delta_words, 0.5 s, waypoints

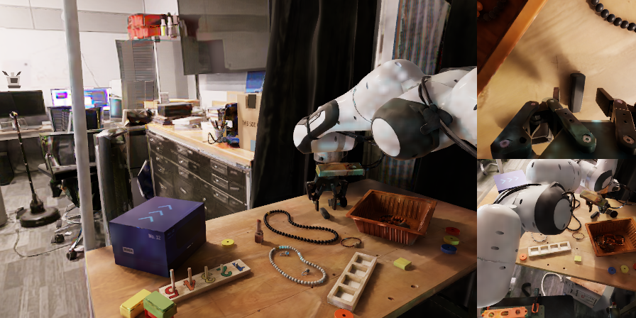R 284 433 992, 1 100 0, -100 1 -5, 50. Camera 466, -1 25 97, 100 3 0

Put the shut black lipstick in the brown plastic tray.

R left 1 down 15 away 6 cw 1 open 1
